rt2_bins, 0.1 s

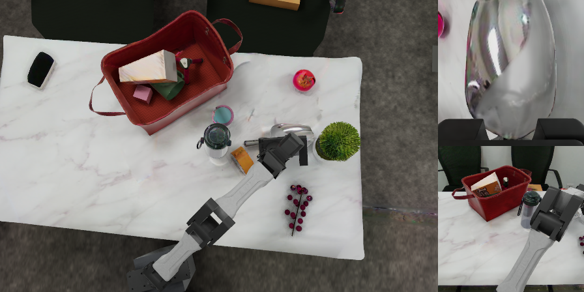R 336 -436 34, 46 -23 -86, -86 11 -50, 15. Camera 109 -229 1534, 16 -4 -99, -25 -97 0

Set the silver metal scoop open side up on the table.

0 129 129 130 128 128 128 255
